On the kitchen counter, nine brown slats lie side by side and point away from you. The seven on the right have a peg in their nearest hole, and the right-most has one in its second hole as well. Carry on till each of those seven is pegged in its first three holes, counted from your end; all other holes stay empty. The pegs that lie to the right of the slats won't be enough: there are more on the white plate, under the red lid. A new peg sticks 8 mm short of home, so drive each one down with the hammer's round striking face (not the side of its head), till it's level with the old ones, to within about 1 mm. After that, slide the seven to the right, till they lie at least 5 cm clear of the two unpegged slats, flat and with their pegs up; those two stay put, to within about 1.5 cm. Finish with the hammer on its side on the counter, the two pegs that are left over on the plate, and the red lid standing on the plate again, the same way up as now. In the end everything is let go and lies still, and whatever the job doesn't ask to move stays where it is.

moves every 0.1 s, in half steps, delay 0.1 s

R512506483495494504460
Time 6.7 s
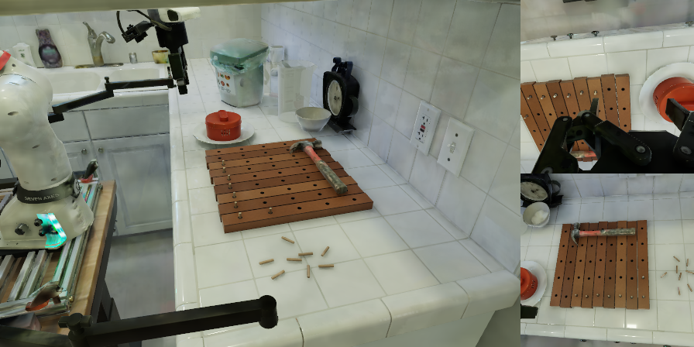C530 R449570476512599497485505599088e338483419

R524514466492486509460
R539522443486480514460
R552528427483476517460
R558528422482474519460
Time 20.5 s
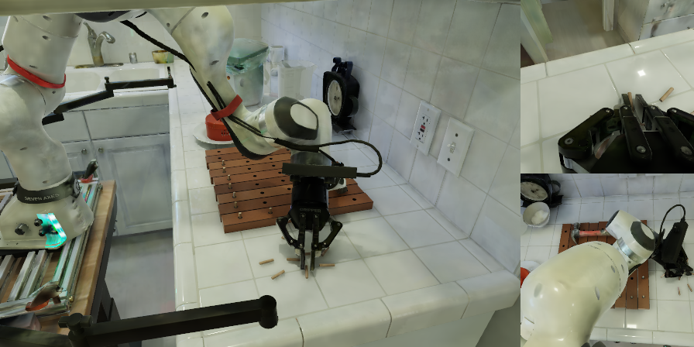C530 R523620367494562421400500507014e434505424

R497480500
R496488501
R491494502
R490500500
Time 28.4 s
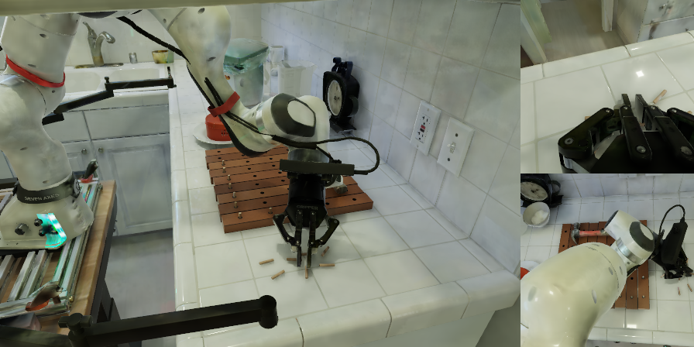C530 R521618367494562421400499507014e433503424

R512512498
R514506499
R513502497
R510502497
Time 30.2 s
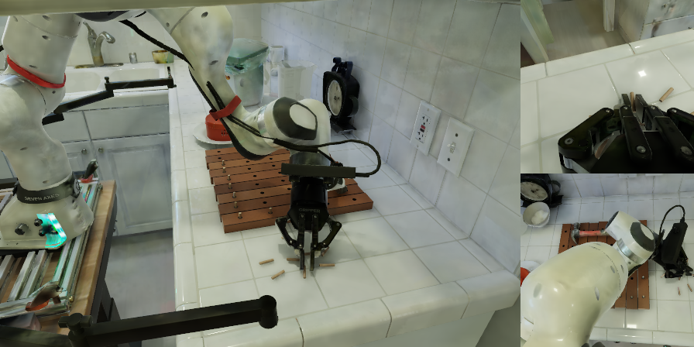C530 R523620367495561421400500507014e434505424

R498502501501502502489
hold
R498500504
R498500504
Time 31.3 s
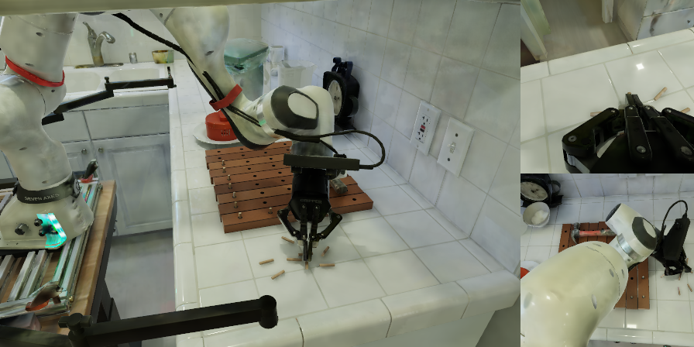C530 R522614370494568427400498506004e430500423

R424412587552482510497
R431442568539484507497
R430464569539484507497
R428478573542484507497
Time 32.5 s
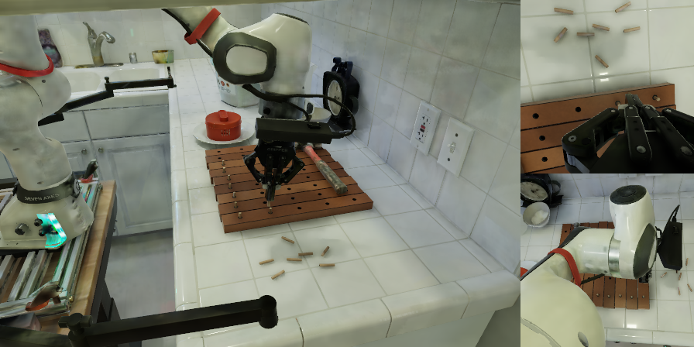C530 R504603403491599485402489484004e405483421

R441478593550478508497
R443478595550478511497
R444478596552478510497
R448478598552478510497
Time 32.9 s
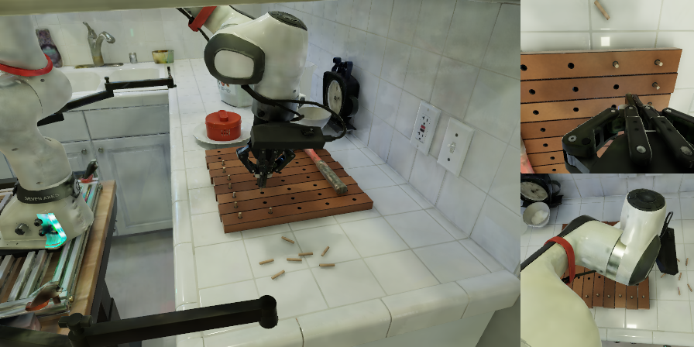C530 R500603416488599511404491474004e403482420

R452478600552480510497
R456480599552478510497
R462484597552478510497
R472486571539482507497
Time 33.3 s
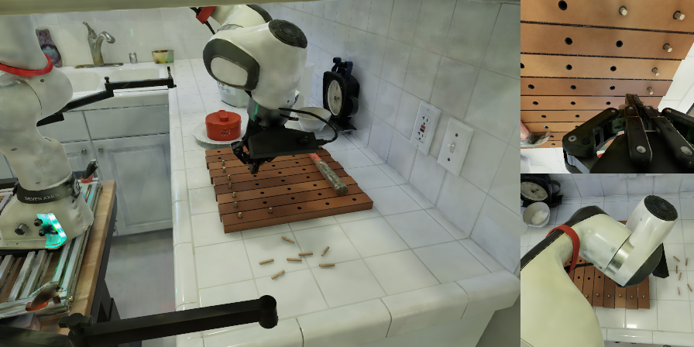C530 R495601430482592534406495466004e403482420

R481498559533484506497
R486504553529486507497
R486506550528486506497
R489508540522488505497
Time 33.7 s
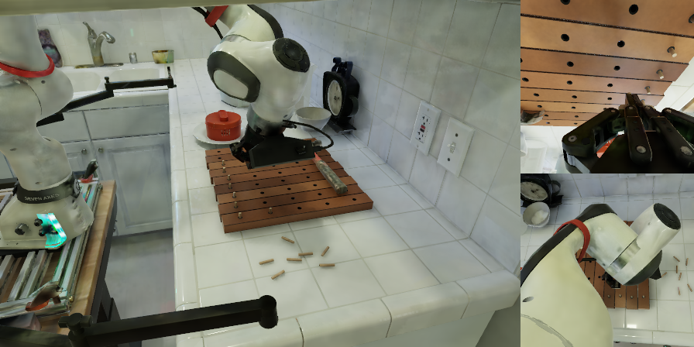C530 R493603438478585547408498461004e407484419

R489508532518490503497
R492504525515490503497
R492500522514490502497
R492498519514492502497
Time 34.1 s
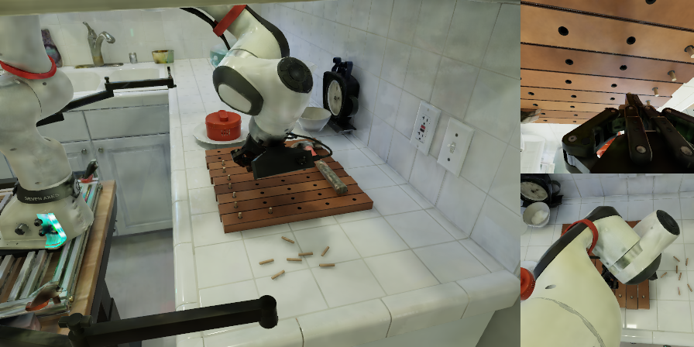C530 R493608441476582552409499459004e411486418

R491496518511492501497
R490498513508492501497
R490496513508492501497
R492492512507494499497
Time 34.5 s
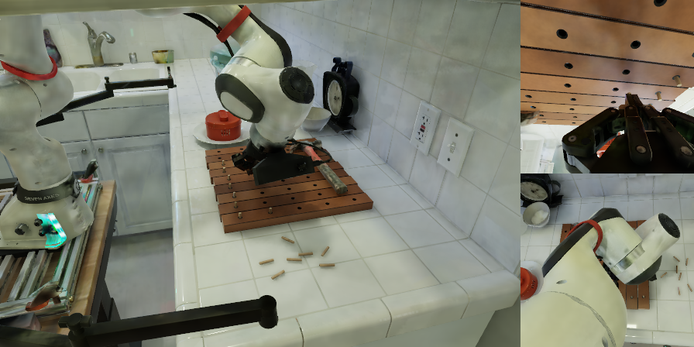C530 R492610442475581554409499458004e413487417

R492488512507494499497
R493484511507494499497
R493484511504494499497
R494482512504494499497
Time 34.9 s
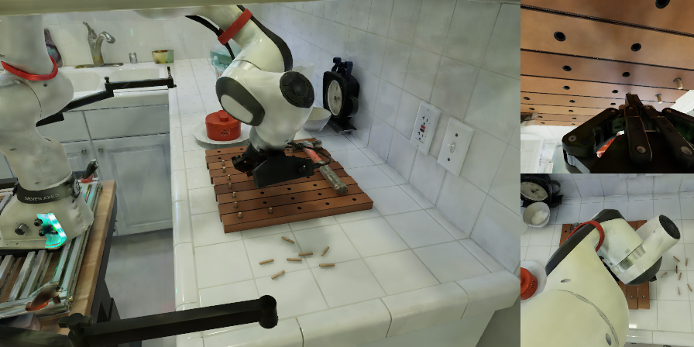C530 R492611442474580554409500458004e414488417

R494484512504494499497
R493484511504494499497
R492486506
R493488501
R494492499
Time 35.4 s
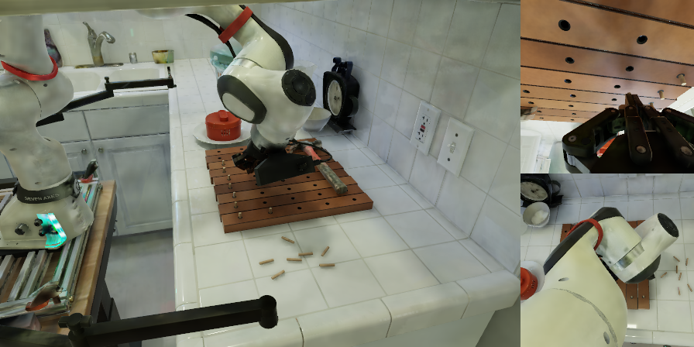C530 R492610444473579555410501456004e414488417

R494494499
R496496501
R496496501
R496498501
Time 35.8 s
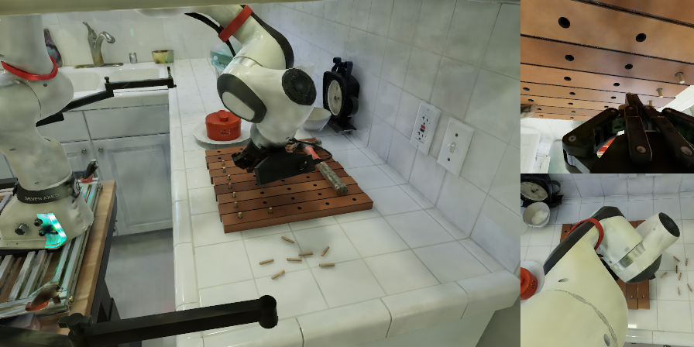C530 R492609444473579555411501455004e413488417

R496500501
R494502499
R494504499
R497504500
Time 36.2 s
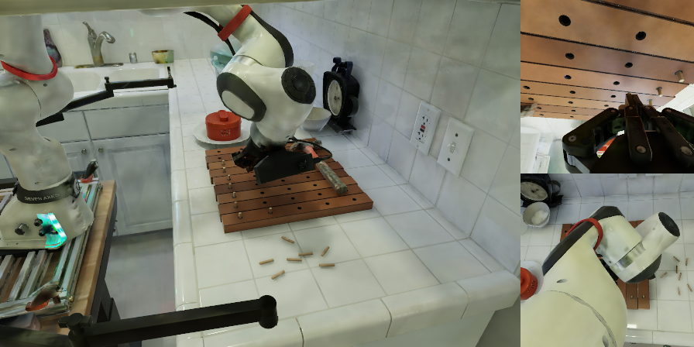C530 R492609444473579555411501455004e413487417

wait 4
R508506501
R514510504
R515510503
R519514505
R525518506
R529520505
R532524505
R535526505
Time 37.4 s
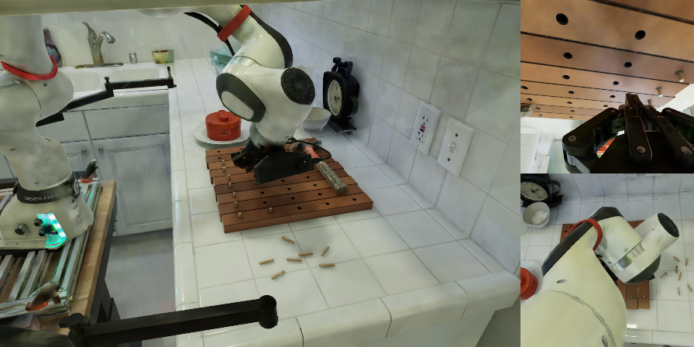C530 R492609444473579555411501455004e413487417

R535524505
R532522505
R529520505
R527518504
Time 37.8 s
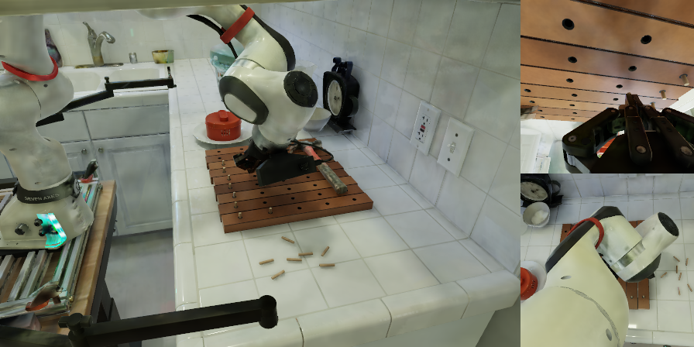C530 R493610444473579556411501455004e415488417

R527518504
R521516504
R515512503
R508506501
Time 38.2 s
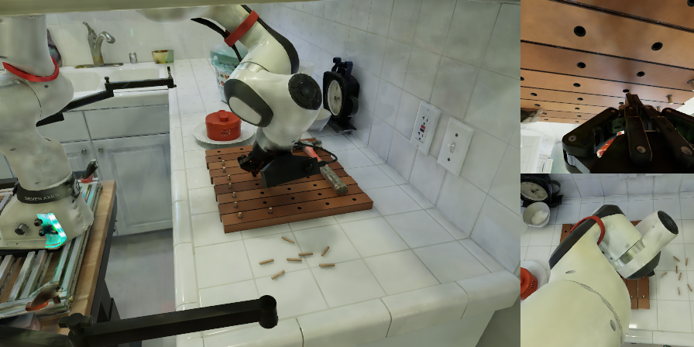C530 R495612445473579555411502455004e416490417

hold
hold
R496498498
R496498498
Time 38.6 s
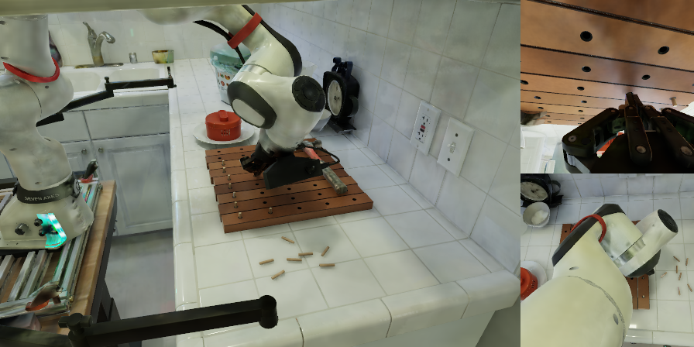C530 R497613445473579556410501456004e418491417

R496498498
R496498498
R496498498
R496498498
R496498498
R496498498
R493502495
R491506495
R487510493
R485512491
R485512491
R487510493
R493508495
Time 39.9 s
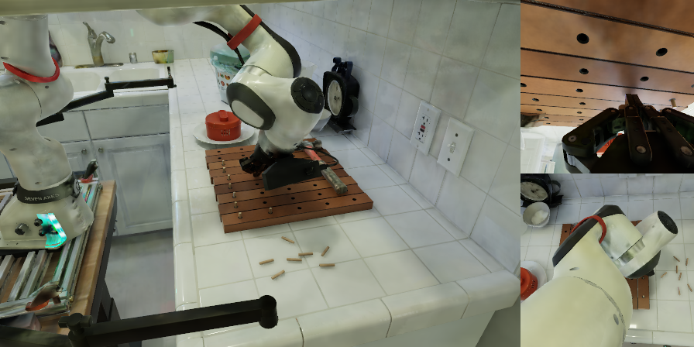C530 R496613445473579555410501456004e418491417

R500506497
R506506498
R506506498
R504504499
R503504500
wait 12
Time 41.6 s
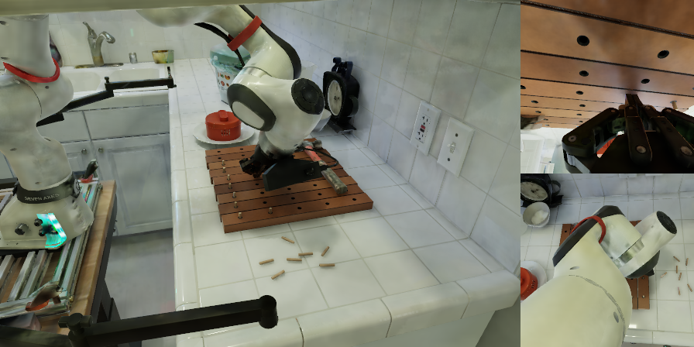C530 R496614445473579555410501455004e418491417

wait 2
R502498499501500502514
R499498498501500502511
R499498498501500502509
R496498498
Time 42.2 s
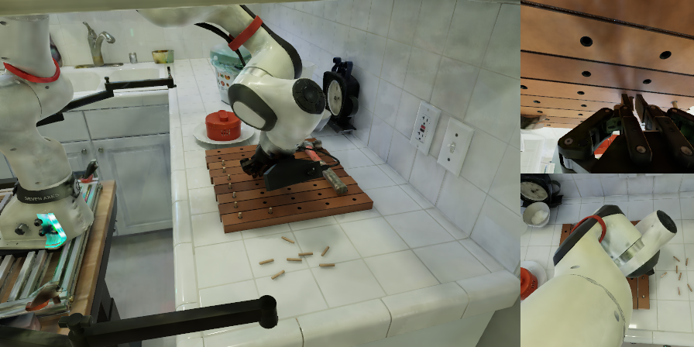C530 R497614445473579555410501455015e419491417

R496484498
R496470498
R497444490493500498500
R496420483484502493500
R495428468470504488500
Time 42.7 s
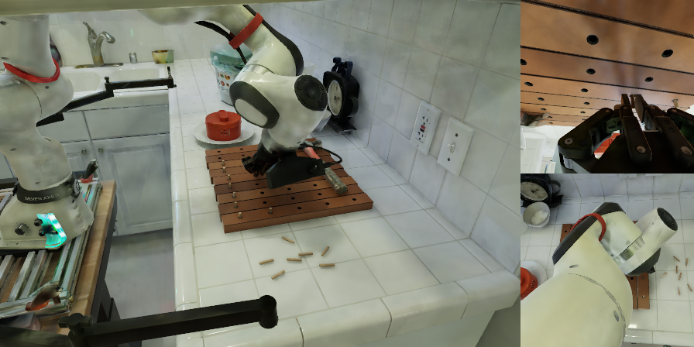C530 R498612444474580554411502455015e418490417

R495442458462504484500
R491466451454504481500
R490486446451504478500
R488494443451504478500
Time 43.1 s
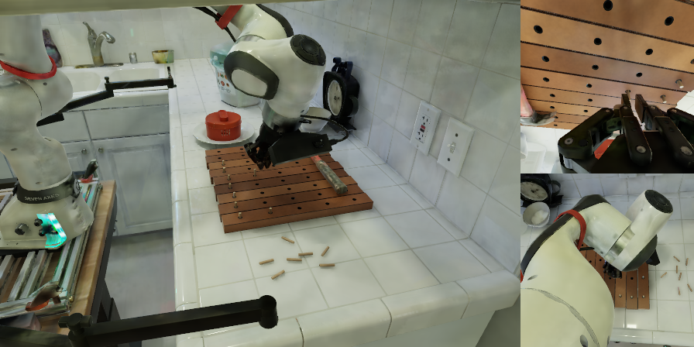C530 R501604438481590539411500454015e411486420

R488494440452506475500
R490492439453504474500
R490490439455504472500
R490488439455502472500
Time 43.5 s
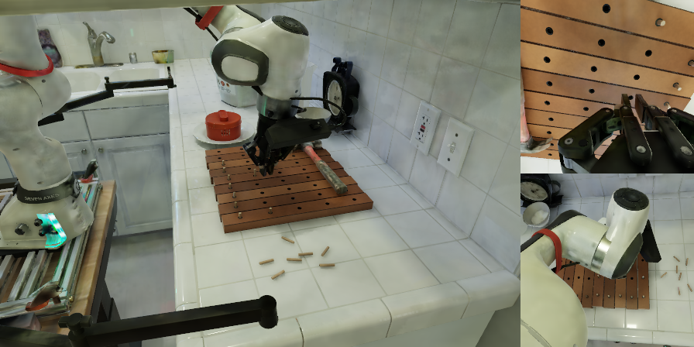C530 R503604430492598515411500454015e405483422

R489488442455502472500
R489490442456500471500
R489490445458498470500
R489490445459496469500
